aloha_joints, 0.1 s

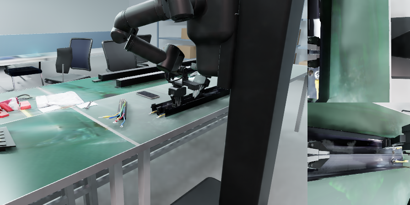R joints 22 -61 26 -132 6 32 44, 192 -170 35, 1 50 -87, 100 -2 0, 2. L joints -80 18 -139 -127 -28 32 -57, 160 35 16, 0 0 -100, 2 100 0, 8. Camera -633 963 457, 69 -66 -32, -69 -72 0
[-1.392, 0.308, -2.418, -2.214, -0.493, 0.557, -0.990, 0.07, 0.380, -1.068, 0.454, -2.310, 0.110, 0.556, 0.771, 0.02]

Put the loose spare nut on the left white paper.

[-1.414, 0.324, -2.406, -2.251, -0.487, 0.562, -1.009, 0.03, 0.380, -1.068, 0.454, -2.310, 0.110, 0.556, 0.771, 0.00]
